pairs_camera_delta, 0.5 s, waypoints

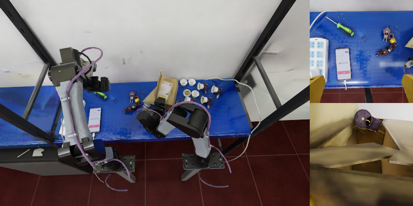R 50 1 934, 39 -75 54, -7 -61 -79, 84. L -270 -72 731, 1 6 100, 100 -4 -1, 93. Camera 890, -2 -51 -86

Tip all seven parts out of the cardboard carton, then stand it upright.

R: position x=-6 y=-8 z=-7 rotation rx=-5.5 ry=+15.8 rz=-8.8 grip=-6 | L: position x=+0 y=+0 z=+0
